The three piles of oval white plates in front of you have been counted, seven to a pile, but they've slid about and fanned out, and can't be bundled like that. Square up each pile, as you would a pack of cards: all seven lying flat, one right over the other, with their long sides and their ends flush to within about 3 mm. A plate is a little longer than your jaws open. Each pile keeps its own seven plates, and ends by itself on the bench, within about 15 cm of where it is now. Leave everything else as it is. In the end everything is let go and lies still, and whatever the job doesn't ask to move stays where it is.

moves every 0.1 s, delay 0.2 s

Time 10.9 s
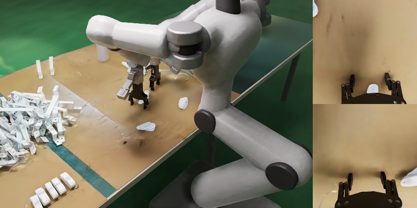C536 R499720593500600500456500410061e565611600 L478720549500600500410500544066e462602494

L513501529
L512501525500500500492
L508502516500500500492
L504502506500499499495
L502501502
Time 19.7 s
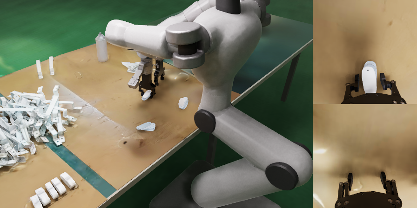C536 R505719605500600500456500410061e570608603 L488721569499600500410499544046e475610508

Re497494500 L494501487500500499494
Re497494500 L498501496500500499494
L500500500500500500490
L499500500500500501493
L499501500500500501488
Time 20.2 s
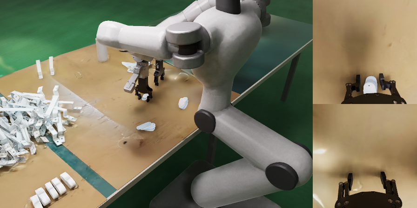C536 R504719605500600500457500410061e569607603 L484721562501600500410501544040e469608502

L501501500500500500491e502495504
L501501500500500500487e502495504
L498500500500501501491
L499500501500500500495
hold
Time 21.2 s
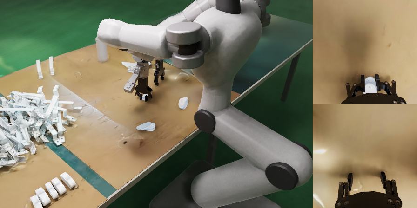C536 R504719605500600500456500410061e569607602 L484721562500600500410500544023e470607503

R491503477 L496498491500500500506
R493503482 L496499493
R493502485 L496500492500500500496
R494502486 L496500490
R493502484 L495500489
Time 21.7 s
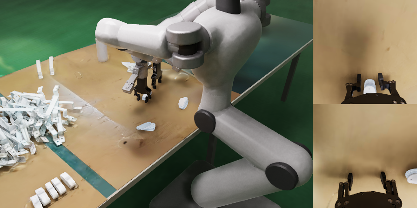C536 R501720598500600500456500410061e565608601 L483720560500600500410500544037e468606501

R496502489 L497500494
R497501490 L498501497499500500467
R497501491 L500501499498500501467
R496501491 L499500500498500501479e505496508
R497501492 L500500500498500501500e505496507
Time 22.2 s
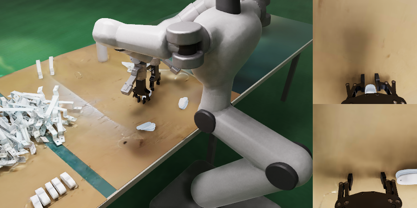C536 R498721593500600500456501410061e563608599 L482721557499600499410500544012e466605499

R497501493
R497501493 L500503499
R497501493 L500506499
R499501495 L501505499
R500501498 L502503499
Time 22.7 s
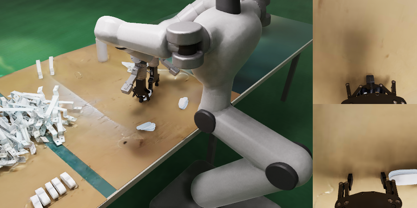C536 R497721589500600500457500410061e561609598 L481721557498600497410500544000e468605501

hold
hold
hold
hold
hold
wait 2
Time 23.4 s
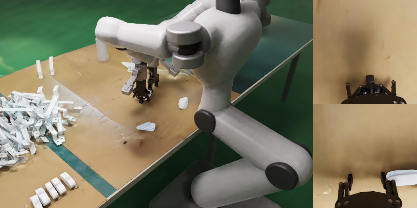C536 R497721588500600500457500410061e561609598 L481722557498600497410500544000e468606502

L500501500
R500500500500501501500
L501501502
L502501504
L503500506
L503500507
L504500508
L504500509
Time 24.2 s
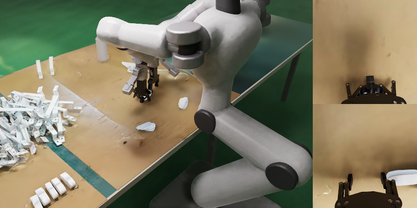C536 R497721588500600500456500410061e562609598 L482722559498600497410500544000e469606503

L504500506
L502500504
R500500500 L502500503
R501500501 L502500502
R503499505 L501500500
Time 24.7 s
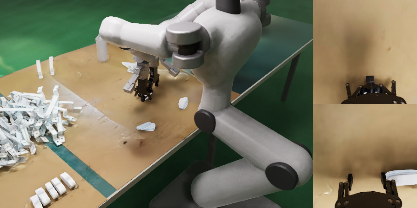C536 R497721589500600501456500410061e562609598 L483722561498600496410500544000e471607505

R505498509 L500500499
R508494516 L499496498502500499500
R509491521 L499492497503500498500
R511488526 L499493499502500499540
R512486528 L499496501501500500540
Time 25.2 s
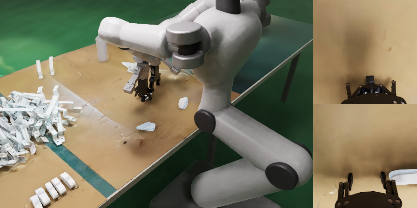C536 R499720592499600499456499410061e564608600 L484722560499600498410500544000e470607504

R512484528 L502499506500500500540
R511484526 L504499510500500500522
R509486520 L510499521500500500509
R507488516 L514500529
R504493509 L511500522
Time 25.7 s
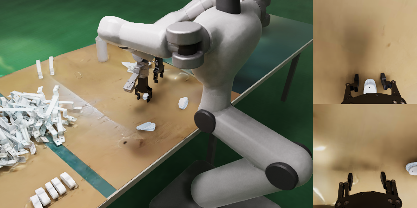C536 R504713603499600499456499410061e571604604 L485720563500600499410500544049e471606505

R502495506 L510500522
R501495502 L512500528
R501496503 L513501525501500500492
R501498503 L508502516501500500492
R501499503 L504502507500500500493
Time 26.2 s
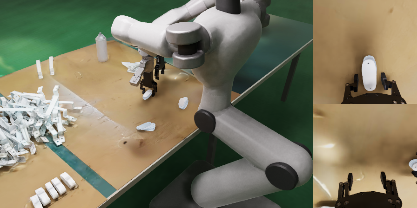C536 R505710606499600499456499410061e573601605 L491720576500600499410500544049e481609513

R501499502 L506502503
R501499502 L502501501500499499492
R501499502e496494499 L501501500500499500493
Re495493498 L499501499500500500487
R498499500 L499501499500500500491
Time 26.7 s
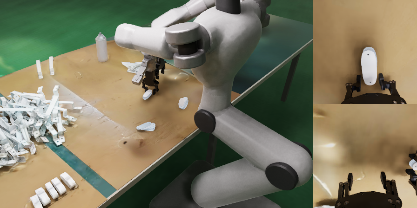C536 R506710606499600500456499410061e573601605 L493721579500600500410500544037e484615514

L499501500500500500487
L500501500500500500492
L500501500500500500495
hold
hold
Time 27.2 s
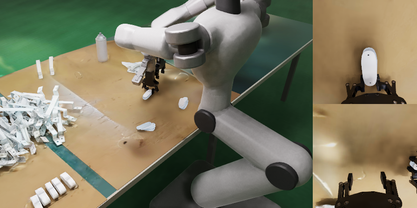C536 R505710607499600500456500410061e572600605 L492721579500600500410500544023e484615514

hold
L500499500500500500514
L500498500500500500512
L499497497500500500520
L496497495500500500513
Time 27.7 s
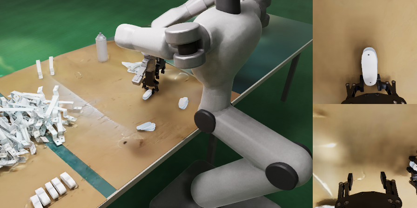C536 R506710607500600500456500410061e572599605 L493721579500600500410500544029e483615513

L490498483500500500508
L486498473
L485498471
L488499475
Re496495498 L489500477
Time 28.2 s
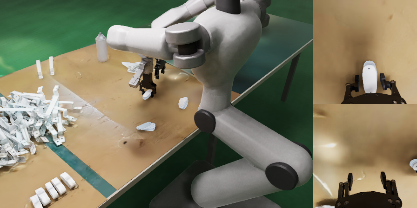C536 R506710607500600500456500410061e572599605 L489721571500600500410500544045e476613508

Re496494498 L493500486500500500495e491491493
R500499502 L497500495499500500495e499491502
L498500499
hold
L500500499500500500493
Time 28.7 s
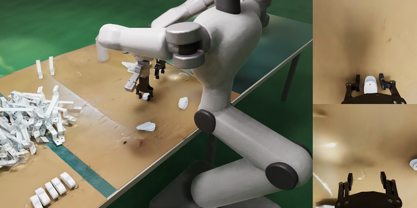C536 R505710607499600500456500410061e571598604 L485721564500600500410500544041e470611503

L500501499500500500493
L500501500500499500487
L500501500500499500491
L500501500500500500487
L500501500500500500492e501495503
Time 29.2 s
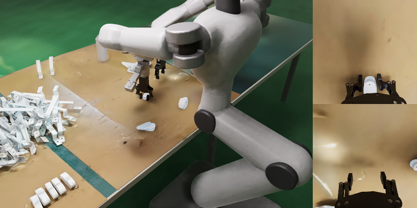C536 R506710607500600500456500410061e571598604 L485721564500600500410500544029e470611503

L500500500500500500495e501495503
hold
hold
hold
L501499500500500500514
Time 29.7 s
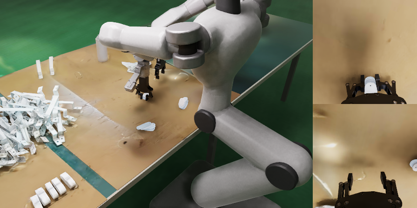C536 R506710607500600500456500410061e571598604 L485721564500600499410500544023e471610504

L501498500500500500510
L500495500500500500518
L499492500500500500512
L500483505500500500526
L502477509501500500520
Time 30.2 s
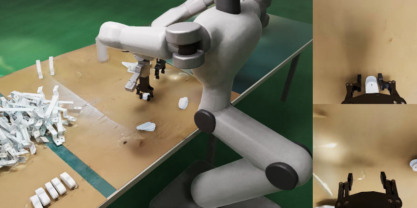C536 R506710607500600500456500410061e571598604 L486720564500600499410500544039e470609504

L503477511501500500512e503479507
L502485507e504483507
L500489508
L503492508
L503491509
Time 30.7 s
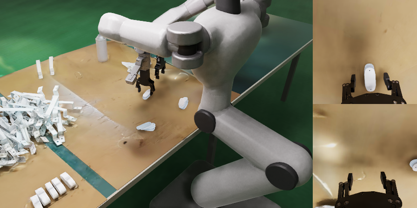C536 R506710607500600500456500410061e571598604 L487712567500600499410500544062e471603505

L503492508
L502493507
L502494506e506491506
L502494506e506490507
L500494506
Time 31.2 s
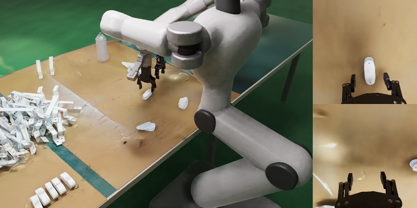C536 R506710607500600500456500410061e571598604 L488709570500600499410501544062e473601507

L500495505
L500497503
L499498502
hold
hold
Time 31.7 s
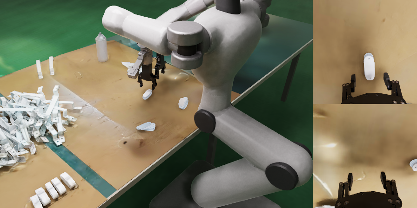C536 R506710607500600500456500410061e571598604 L489708572500600499410500544062e474599509

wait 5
R505499491500492500500 L504500494500495500500
R510499483500485500500 L507501488500490500500
R518499471499477499500 L513502479500485499500
R521498465500471499500 L516502475500481499500e485504483
R523498461499469499500 L518503473500480499500e489496487
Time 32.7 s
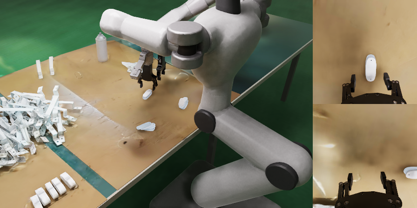C536 R508710602499600500470500405061e572597605 L490707569499600500406499534062e472600506

R523498461499469500500 L512501473500481501500
R524498462500469500500 L513501472500481500500
R524498461499468499500 L513502473500480500500
R524497461499468499500 L514502473500480500500
R523497461500469499500 L514501472500480500500
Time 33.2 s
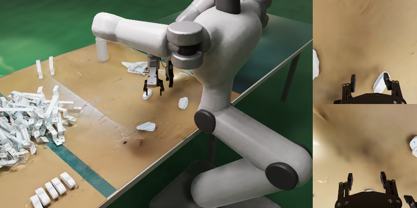C536 R518709583499600500526500404061e576593606 L498708556500600500400500497062e466600499

R522497460500468500500 L514501472499480500500
R522498461500468500500 L514502472499480500500
R523498461500468500500 L516503472500480500500
R522498461500468500500e485496493 L516502471500480500500
R518498469500475499500e489501495 L513502477499485499500
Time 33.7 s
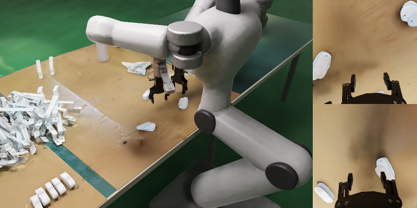C536 R529708564499600500575500433061e572588604 L505709542499600500408500460062e462601493

R514499476499483499500 L510501483499490499500
R507499487500491500500 L505500492500494500500
R503500496 L503500497
hold
hold
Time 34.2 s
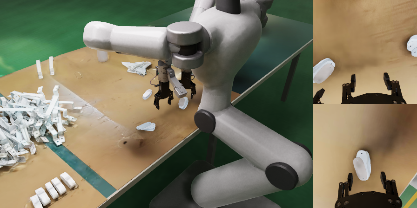C536 R536708552500600500592500461061e566587602 L509710534500600499418499442062e460603489

hold
R503505511500500500460 L499501499
R505510521500500500460 L498502498
R507512527500500500460 L497503497
R506511527500500500477e523508511 L496503496
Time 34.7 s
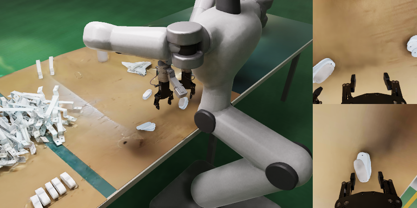C536 R537709554500600500592500462041e567587602 L509710534500600500419499442062e460603489

R507511528500500500488e525511512 L496503496
R508513525 L497503497e500494501
R506516515 L497503497e500494501
R503517505 L495502498
R502516498e501518502 L496503498
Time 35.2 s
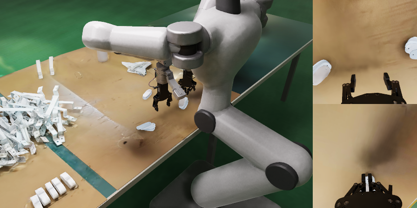C536 R539715567499600500593501463005e575589606 L508711533500600499419500442062e459603488

R502513498e502517502 L496503498
R502509498 L495503497
R501506498 L495503497
R500505498 L496503497500499500500
R499505498 L496503498
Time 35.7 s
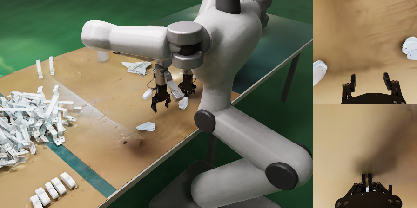C536 R540721568500600500593500462005e575594606 L506712532500600500418500442062e459602487

R499505498 L496503497
R499504498 L496503497
R500504499 L497503498
R500503499 L499502499
R500502499
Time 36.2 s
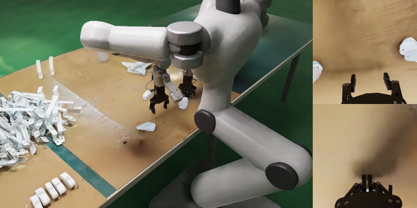C536 R540722568500600500593500462004e575595606 L504713531500600500419500441062e458603486

R501500499
hold
R501494500
R501489501
R500492502500500500540
R500497502500500500540
R501500501500500500540
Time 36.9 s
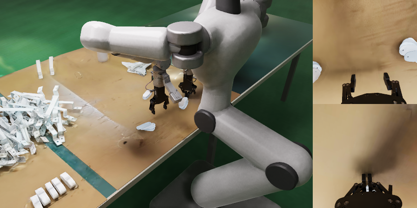C536 R540720568500600499593500463009e576593606 L504714530500600500419500441062e458603485

R501500500500500500531
R501500500500501500519
R500500500500501500509
hold
hold
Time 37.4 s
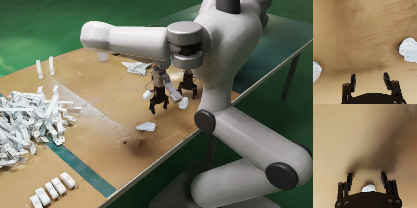C536 R540720568500600500593500462064e576593606 L504714530500600500419500441062e458603485

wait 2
R497500492
R494500484
R488501468
R484501457
R487502463499498500492
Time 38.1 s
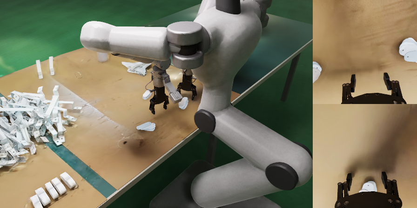C536 R538719564500600500592500461065e574595606 L504714530500600500419500441062e458603485

R492502474499498500492
R497501489500499500495
R498501495
hold
hold
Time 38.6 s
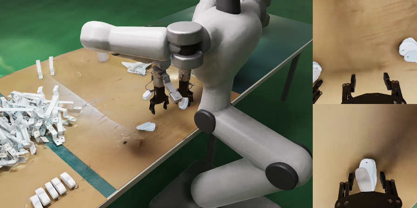C536 R534720552500600500593500462058e567601602 L504714530500600500419500441062e458603485

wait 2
R500501500
R500502500 L501500501
R500502500
R500502500
R500502500500500499489
R501501500500500499489
R501501499500500500481
R502501499500500500487
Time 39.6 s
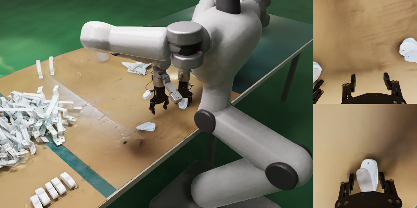C536 R533721552500600500593500463052e566602602 L504714530500600500419500442062e458603486

R502501499500500499472
R501500501500500500478
R500500501500500500486
R500500501500500500490
R500500501500508500490
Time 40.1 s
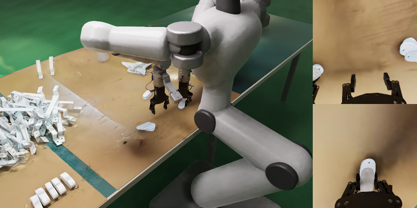C536 R533721552500600500593500463027e566602602 L504714531500600500419500441062e458603486

R500500501500516500490
R500501499499520500490
R501501497499520500490
R501501498499520500490e512514502
R501501497499519500490e508509501
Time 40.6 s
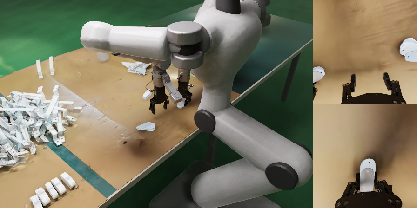C536 R533721553500600501583501444027e572608604 L504714531500600500419500441062e458603486

R499500501500518500490
R500501500500519500490
R501501499499512500490
R501501497499504500490e490487500
R500499499500500500514e482478500
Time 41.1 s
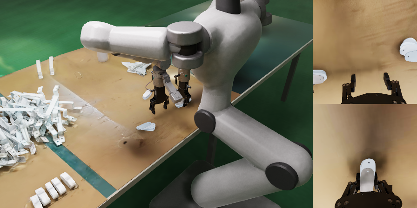C536 R533721553500600500560500420027e577615604 L504714531500600500419500441062e458603486

R500499501501498500512
R499498500500499500523
R498498499500500500515e490488498
R492498495500500500519e482487495
R486499494501499501512
